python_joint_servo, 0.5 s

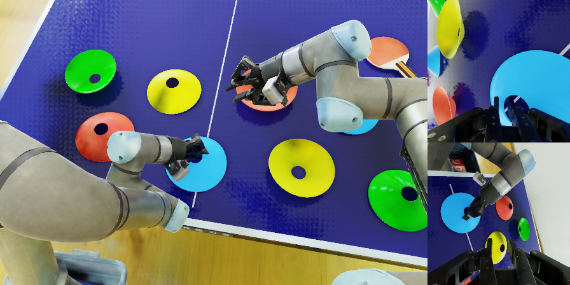R joints 88 -90 107 -118 -47 30, 515 -2 306, 15 69 -71, 39 61 69, 30. L joints 61 -69 138 -197 -109 -65, 475 92 51, 33 -55 -77, -38 66 -64, 18. Camera -3 24 1023, 47 3 -88, 1 -100 -3
right.servo_j([1.537, -1.575, 1.872, -2.058, -0.813, 0.528])
right.gripper.move(0.030)
left.servo_j([1.060, -1.197, 2.414, -3.431, -1.902, -1.133])
left.gripper.move(0.018)

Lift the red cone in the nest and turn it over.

left.servo_j([1.077, -1.260, 2.432, -3.380, -1.913, -1.117])
